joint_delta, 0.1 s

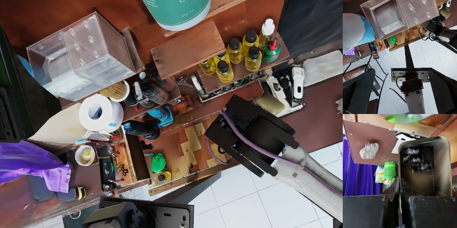R joints 54 186 91 3 20 -77, 250 -38 142, 25 -23 -94, 74 67 3, 1. L joints 18 71 99 -92 8 16, 196 278 827, 47 0 -88, -1 -100 0, 87. Camera 147 20 1070, 14 28 -95, 4 -96 -27

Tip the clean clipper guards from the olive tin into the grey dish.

R529614562502630486499
